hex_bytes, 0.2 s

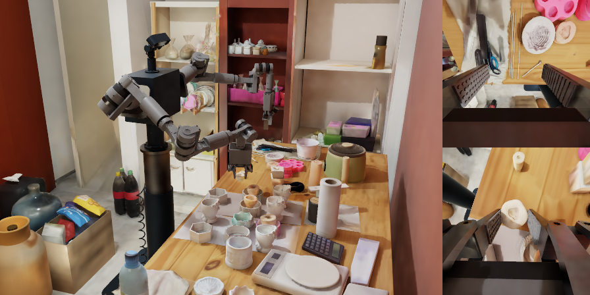R 87 767 1731, 3 88 47, 100 1 -8, 41. L 256 675 2180, -1 100 0, -34 0 -94, 81. Camera 851, 0 34 94, 100 0 0

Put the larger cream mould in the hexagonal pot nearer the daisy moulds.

5CD58067C8CD7C6654B99800800800800800800009
